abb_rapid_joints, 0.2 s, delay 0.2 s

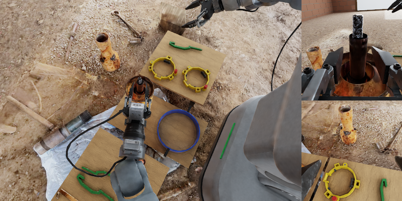R joints -105 42 55 126 48 -34 -6, 415 -329 395, 77 22 -60, 27 -96 -1, 101. L joints 57 -39 12 -98 -37 -20 28, 418 21 384, 42 -90 -7, -91 -42 -7, 41. Camera 255 238 917, 18 -32 -93, -87 -49 0
T_ROB_R: MoveAbsJ [-105.3,42.4,55.3,126.2,48.1,-34.4,-5.8], vmax, fine, tool0;
T_ROB_R: g_MoveTo 101.4;
T_ROB_L: MoveAbsJ [57.3,-38.9,11.7,-98.5,-36.5,-19.7,28.0], vmax, fine, tool0;
T_ROB_L: g_MoveTo 41.5;

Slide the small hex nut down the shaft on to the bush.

T_ROB_L: MoveAbsJ [63.3,-29.1,8.7,-100.6,-42.1,-26.6,30.1], vmax, fine, tool0;
T_ROB_L: g_MoveTo 42.2;
